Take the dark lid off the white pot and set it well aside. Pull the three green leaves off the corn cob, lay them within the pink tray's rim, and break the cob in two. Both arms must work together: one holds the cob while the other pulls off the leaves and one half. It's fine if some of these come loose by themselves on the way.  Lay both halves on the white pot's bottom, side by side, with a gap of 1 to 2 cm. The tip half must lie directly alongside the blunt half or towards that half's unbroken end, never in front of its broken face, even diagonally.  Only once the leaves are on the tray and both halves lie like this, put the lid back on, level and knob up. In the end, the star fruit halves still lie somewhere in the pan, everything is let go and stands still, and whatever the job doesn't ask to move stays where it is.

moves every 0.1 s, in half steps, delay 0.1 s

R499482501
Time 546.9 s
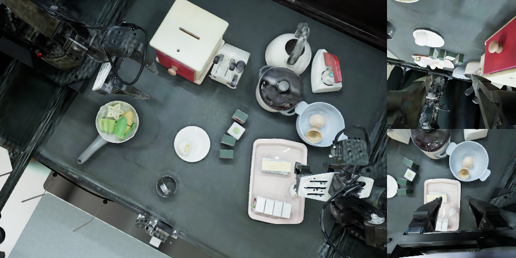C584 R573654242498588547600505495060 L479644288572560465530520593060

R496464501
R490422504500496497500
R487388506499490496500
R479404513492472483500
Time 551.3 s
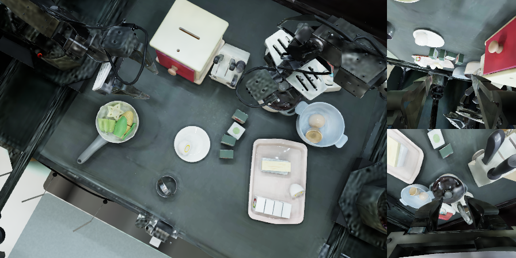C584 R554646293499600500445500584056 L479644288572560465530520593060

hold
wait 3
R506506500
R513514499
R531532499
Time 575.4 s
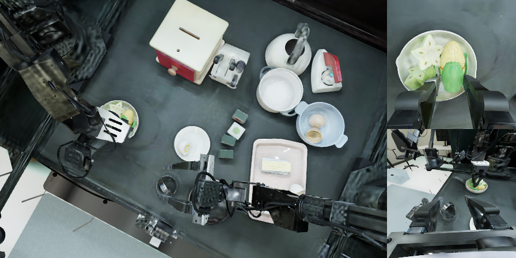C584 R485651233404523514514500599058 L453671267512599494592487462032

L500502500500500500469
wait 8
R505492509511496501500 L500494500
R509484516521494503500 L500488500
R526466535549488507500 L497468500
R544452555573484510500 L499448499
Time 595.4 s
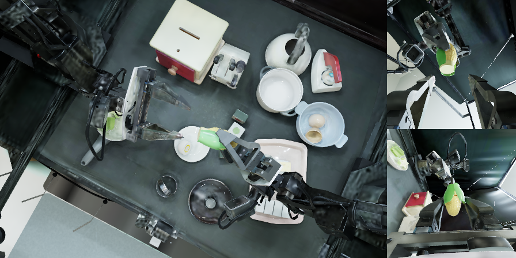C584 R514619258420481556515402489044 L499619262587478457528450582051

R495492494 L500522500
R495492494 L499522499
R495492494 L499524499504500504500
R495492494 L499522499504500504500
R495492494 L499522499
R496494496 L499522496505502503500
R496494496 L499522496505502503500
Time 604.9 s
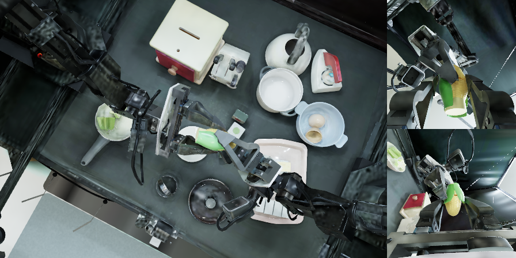C584 R513617258420480556517402489043 L516620254589483457527443578040

R500506497 L493484498497502497460
R501504499 L494484500497500497460
R501506499 L493484498
R500506497 L493482498
R500504497 L494484500
R502504496 L494484500
R500504497 L494484500
R501504499 L494484500
R502504496 L494484500
R501504499 L494484500
R502504496 L494484500
R502504496 L494484500
R500506497 L494486500
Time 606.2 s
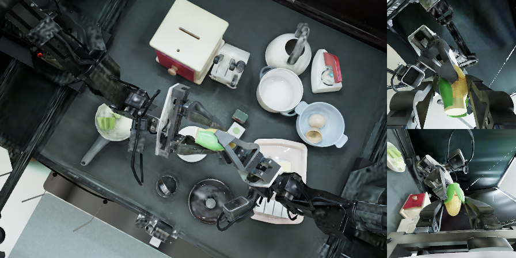C584 R513617258420479556517402489043 L516619254589483457527443578040

R500506497 L496488501
R503508497 L496490498
R503508497 L497488500
R503508497 L497488500
R502506496 L496488501
R503508497 L496488501
R503508497 L496488498
R503508497 L497488500
R503508497 L497488500
R503508497 L497488500
R503508497 L497490500
R503508497499500499518 L497490500
R503510497499500499518 L497492500
R503510497499498499515 L497490500
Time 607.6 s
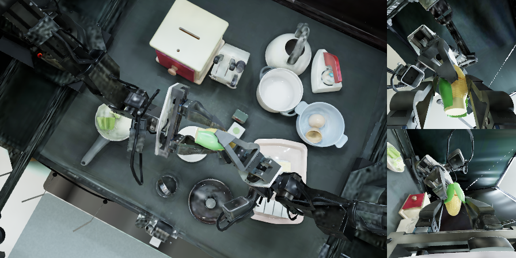C584 R513616258420479556518402488052 L516618254589482458526443578040

R502510496
R503510497 L497504497
R503512497 L499504499
R501510499 L499508499
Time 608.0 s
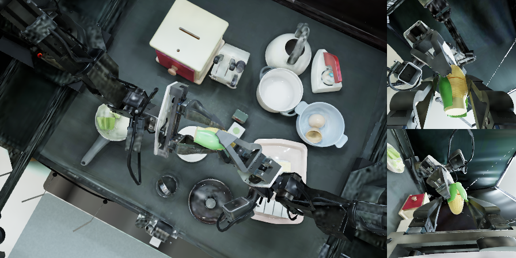C584 R512616257420479555518402489060 L515617254589481458525443578040

R510514491 L500506497
R519516483 L500506497
R545522463 L500506497
R565526447 L500506497
R564526440493494498500 L500506497
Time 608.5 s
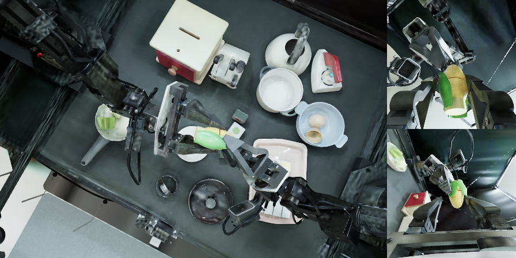C584 R518619252419480555517402489060 L515617254589481458525444579040

R555518448489492502500 L500510497
R500520449466478504500 L499512490492510509490
R449522446444464507500 L495510480482518519490
R416520439432456505500 L493514471468526534490
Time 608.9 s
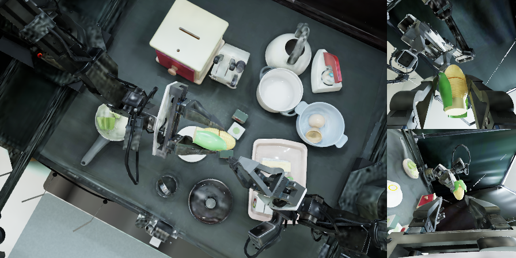C584 R520623243413488548520403511060 L515616252587481454531449580040

R402510435429456502500 L492516467459532544490
R407502438429460496500 L492516470459532550490
R416500441433464490500 L489516472462530553490
R430496452439472485495 L490514480472522544490
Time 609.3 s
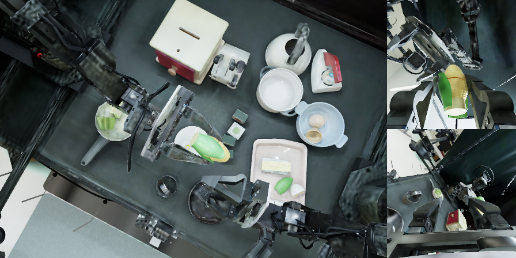C584 R505625231404503527512416553060 L512617248582490443554481582040

R440492460442476480495 L494512484481516536490
R453490472446484476500 L500510492490508519490
R461486484452492473500 L504508496498504507490
R472482501455504468500 L506508497
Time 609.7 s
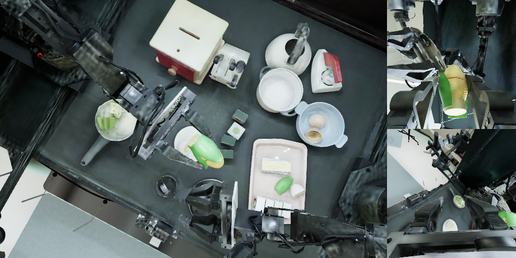C584 R495626222403524508492442581056 L510618246577498437563502577040

R479478516455512462500 L507508499
R494468532453526456495 L506508497
R508458542453534453495 L507506499
R525450555460544455495 L507506499
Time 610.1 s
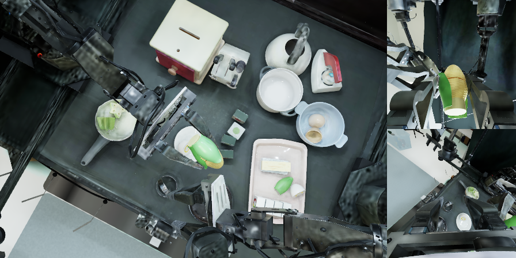C584 R493624224416554505491477597052 L510618246577498436564501577040

R535444560464550460500 L507508499
R550434571471558464500 L507508499
R564428577476566467500 L507506499
R580418584482576471500 L507508499
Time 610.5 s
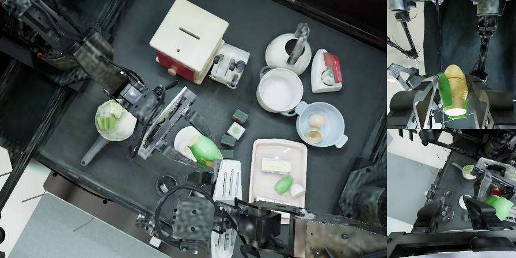C584 R500617232434573515518496598049 L510618246577498436564501577040

R590410586486582472500 L507508499
R576424567491564481500 L506506497
R558440550495546488500 L504508499
R532462530499524496500 L504510499
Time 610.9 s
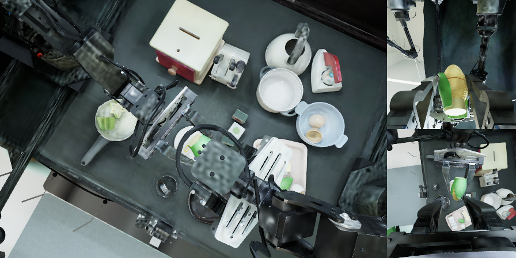C584 R513606243457585531558499582049 L510618246577497436564501577040

R515478516501510499500 L504510499
R502484511 L504510499
R501486510 L504508499
R501488510 L503510497
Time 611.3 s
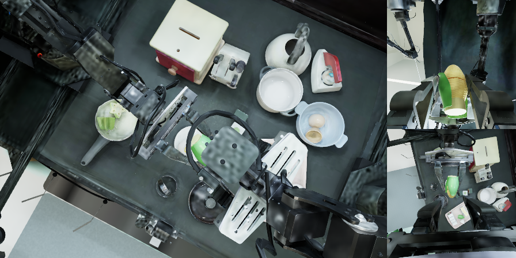C584 R516603245461586533563498578049 L510618246577497436564501577040

R502488509 L503510497
R502488509 L503510497
R502488509 L503510497
R501490510 L503510497
R502488509 L503510497
R501490507 L504510499
R500490508 L503510497
R501490507 L503510497
R501492507 L503510497
R501492507 L503510497
R502492509 L503510497
R501492507 L503510497
R501492507 L503510497
R495502510493498507500 L503510497
R489512515485494513500 L503510497
R482524524476494521500 L503508497
R478536533470496527500 L501508499
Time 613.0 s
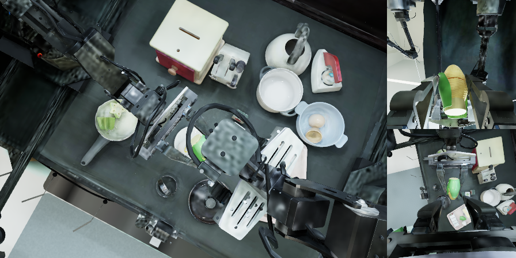C584 R514604246456585527561506579049 L511618246577497436564501577040

R479536527479498521500 L503506500
R480532520488500513500 L501506499
R485526508494500505500 L501506499
R488530505 L501506499
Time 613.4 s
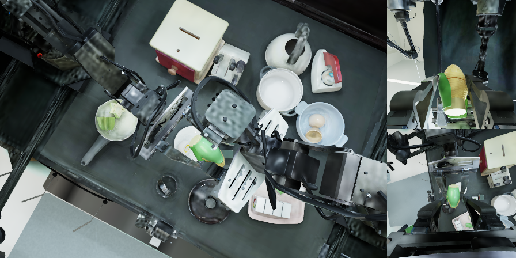C584 R509609250445582517558523578049 L511618246577498436564501577040

R494522505 L503506500
R498516504 L501506499
R501512504 L501506499
R501512504 L503506500
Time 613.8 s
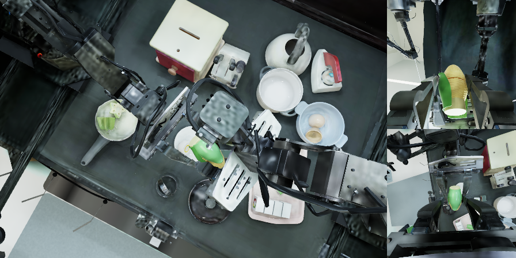C584 R508610250445582517558523578049 L511618246577498436564501577040

R501512504 L501506499
R501512504 L501506499
R501512504 L501506499
R503512506 L501506499
R503512506 L501506499
R503512506 L501506499
R503512506 L501504499
R501510504
R503512506 L500504500
R503510506
R501510504
R503512506
R504514507
R505516506
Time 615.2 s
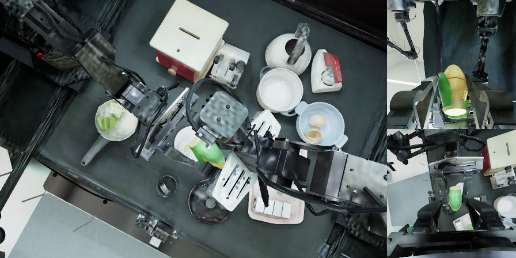C584 R508610250445582517558523578049 L511618245577498436564501577040

R507516507
R505514506
R504510507
R505508506
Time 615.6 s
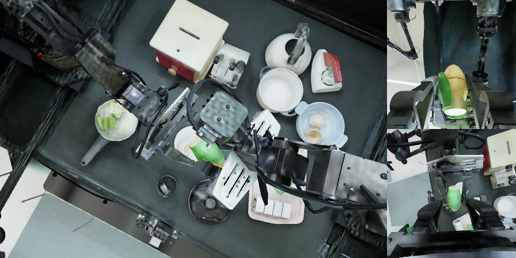C584 R509612250445582517558523578049 L511619245577498436564502577040

R505506506
R504506507
R504506504
R504506504
R503504506
R503504506
R503504506
R503504506
R503504506
R504504504
R501504501
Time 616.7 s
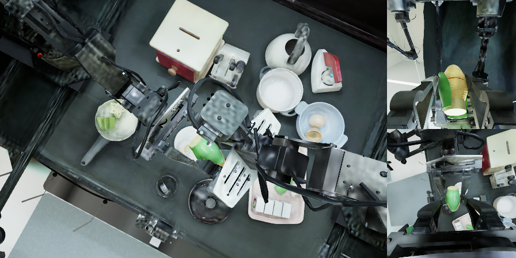C584 R509612251445582517558523578049 L511619245577498436564502577040

hold
hold
hold
R501502499500500500460
R501502499500500500460
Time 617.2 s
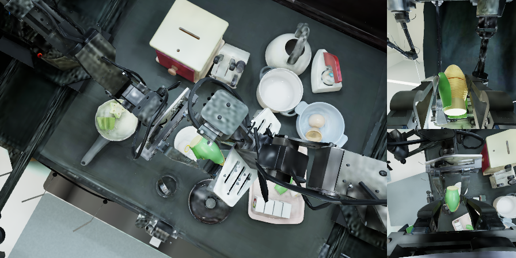C584 R509613251445582517558523578035 L511619246577498436564502577040

R501500501500500500466
R500500500500500500472
R500500500500500500472
R500500500500500500472
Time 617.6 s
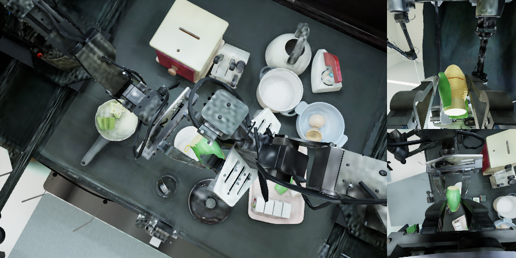C584 R509613251445582517558523578029 L511619246577498437563502577040

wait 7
R503498500
R504494499
R514478495
R526464493
R547468498506492495490
R562480506510484491490
R589524522514474482490
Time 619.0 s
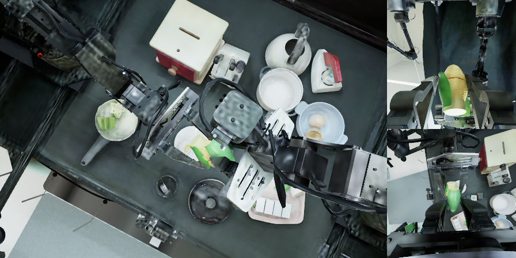C584 R516608250447583517554518582028 L511619246577498437563502577040

R606560532517464474490
R616580531516460473490
R619584522513458472490
R620584511510458475490
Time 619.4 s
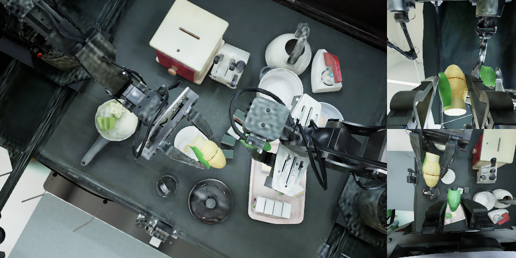C584 R536620256457589514532501595028 L511619246577498437563502577039

R617582502508456476490
R617582492505456479490
R616584485501456480490
R606588478498458483490
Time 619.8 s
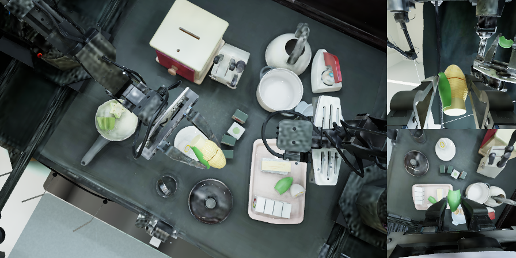C584 R554633256465593509505492600028 L511619246577498437563502577039

R598592472498460486490
R567606473495472491490
R542618478495482494490
R522624486495494497490
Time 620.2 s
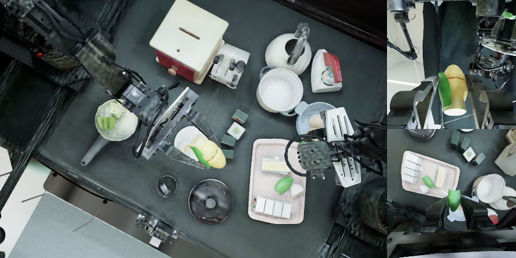C584 R569649253470595503480491598028 L511619246577498437563502577039

R518624490
R512600492
R510580494497504497490
R507554493496504496490
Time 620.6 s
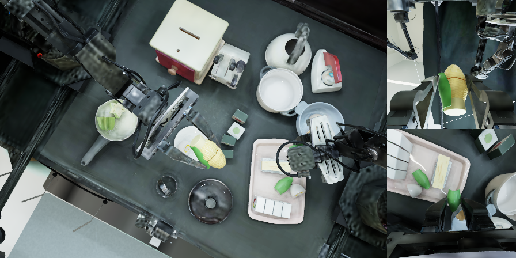C584 R571668252471596501478492597028 L511619246577498437563502577039

R507536493496502496490
R508522491
R506514489
R505510490
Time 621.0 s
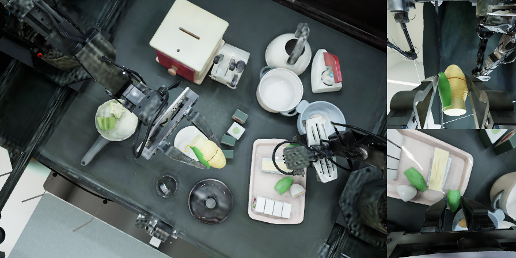C584 R571672252471596502479491597028 L511619246577498437563502577039

R506510489
R506510492
R506510492
R508510491
R505508490
R505508490
R505508490
R506508492
R505508490
R506508489
R505508490
R506508492
R506508492
R505510488 L500500500491500508490
R502512485 L501500501484500515490
R502514482 L501504501461500532490
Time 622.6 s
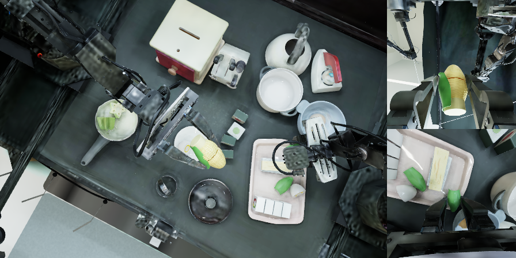C584 R571673252471596502479491597028 L511619246577499437563508577039

R500514479 L501504501442500543490
R501510480 L503504503433498551490
R504510483 L505508506433498551490
R505510488495500497514 L508512509435498553490
